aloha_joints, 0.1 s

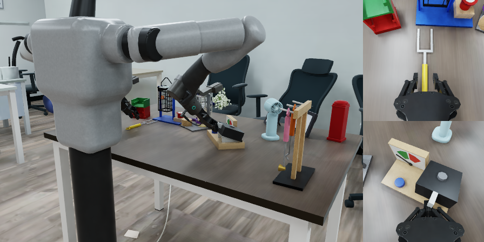R joints 99 36 -133 -120 131 -33 -72, 442 -205 65, 66 -25 -71, -34 -94 1, 0. L joints -74 68 104 -123 -109 8 54, 437 237 56, 65 -1 -76, -2 -100 0, 34. Camera -606 -781 417, 79 56 -26, 58 -81 0
[-1.288, 1.186, 1.816, -2.150, -1.902, 0.134, 0.940, 0.46, 1.725, 0.636, -2.316, -2.098, 2.290, -0.583, -1.261, 0.00]

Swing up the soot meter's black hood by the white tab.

[-1.288, 1.186, 1.816, -2.150, -1.902, 0.134, 0.940, 0.45, 1.793, 0.736, -2.274, -2.113, 2.315, -0.465, -1.241, 0.00]
